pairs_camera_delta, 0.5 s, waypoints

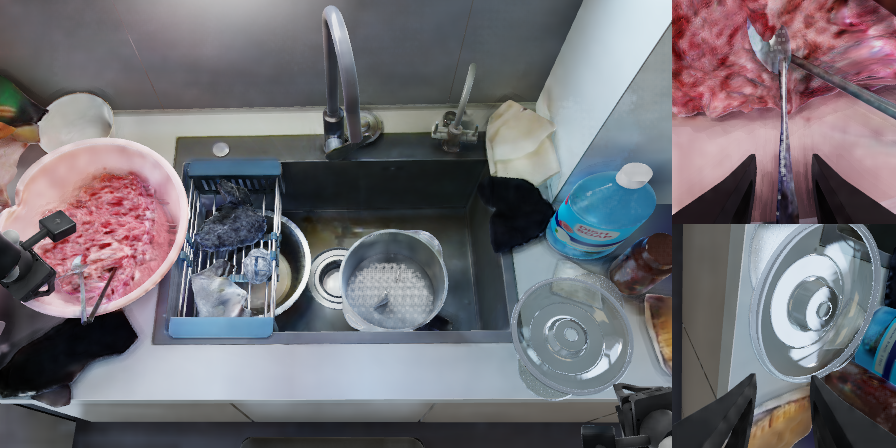R 435 265 928, -10 -18 98, -19 -96 -20, 33. L -500 101 1039, 3 41 91, 76 58 -28, 34. Camera 1287, -2 -41 -91

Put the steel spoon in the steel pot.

R: grip=+1 | L: position x=+0 y=+3 z=+6 rotation rx=-0.1 ry=+0.3 rz=-0.2 grip=-34
